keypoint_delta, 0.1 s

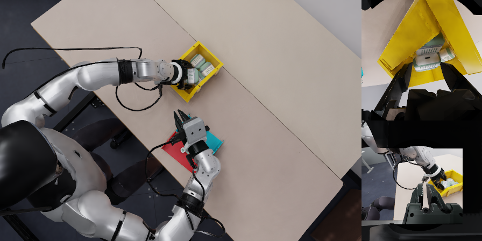R -11 672 131, -46 26 85, 89 12 45, 8. L 28 792 281, 57 80 18, -3 -20 98, 58. Camera 838, -1 99 17, 100 1 0

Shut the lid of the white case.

R500500500504501502496500498 L500498500503499496503498504
